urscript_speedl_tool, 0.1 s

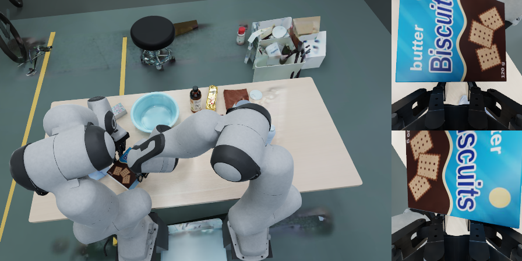R -268 1072 353, -41 87 -28, 49 47 73, 28. L -396 1066 440, 6 90 -42, -53 -33 -78, 28. Camera 1176, -2 87 49, 100 2 0

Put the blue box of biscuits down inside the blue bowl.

speedl(in_tool([0.020, -0.051, -0.095, 0.00, 0.00, 0.00]), a=5) # right
rq_move(172) # right
speedl(in_tool([0.032, 0.044, -0.102, 0.00, 0.01, -0.03]), a=5) # left
rq_move(170) # left
